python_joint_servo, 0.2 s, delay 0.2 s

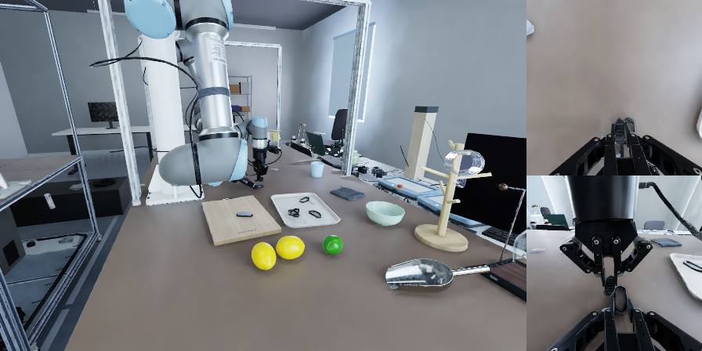R joints 4 -61 84 -54 39 71, 383 -66 15, 81 13 -57, 16 -99 0, 29. L joints -26 -146 -72 -95 -107 -83, 423 -37 41, 0 0 -100, 19 -98 0, 21. Camera 49 -1247 464, 29 91 -31, 95 -31 0
right.servo_j([0.067, -1.057, 1.460, -0.935, 0.676, 1.238])
right.gripper.move(0.029)
left.servo_j([-0.453, -2.554, -1.257, -1.665, -1.873, -1.447])
left.gripper.move(0.021)

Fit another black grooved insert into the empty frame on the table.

right.gripper.move(0.000)
left.servo_j([-0.428, -2.592, -1.204, -1.685, -1.855, -1.465])
left.gripper.move(0.000)
